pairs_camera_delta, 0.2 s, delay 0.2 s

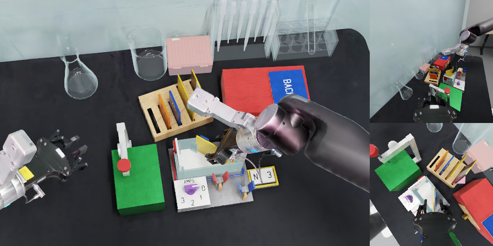R 71 55 1068, -40 16 90, 50 -78 37, 43. L -210 45 917, 63 -42 66, 66 73 -17, 17. Camera 1084, 0 -42 -91

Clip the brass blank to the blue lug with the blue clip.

R: position x=+5 y=-12 z=-36 rotation rx=+3.9 ry=-0.9 rz=+6.9 grip=+1 | L: position x=+0 y=+0 z=+0 rotation rx=+0.0 ry=+0.0 rz=+0.1 grip=+1
